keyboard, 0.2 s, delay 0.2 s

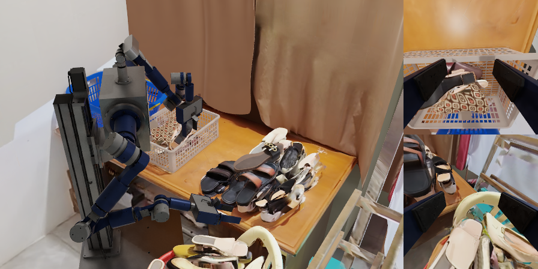R 127 1149 1115, 93 35 12, 22 -27 -94, 86. L -62 1133 1689, -1 100 1, -63 0 -78, 73. Camera 1312, 0 56 83, 100 0 0

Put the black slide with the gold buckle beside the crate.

L> d53 r16 s33 k6 e2 l4
